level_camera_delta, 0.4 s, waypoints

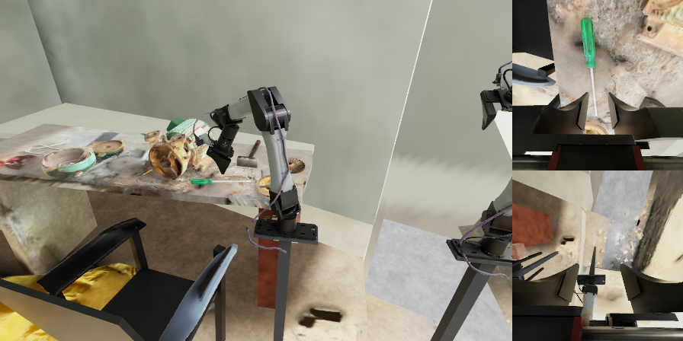R 807 346 914, 10 87 49, 99 -2 -17, 87. L -138 587 1054, -42 91 2, 3 -1 100, 40. Camera 655, 0 49 87, 100 0 0

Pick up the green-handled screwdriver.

L494514492498493501501
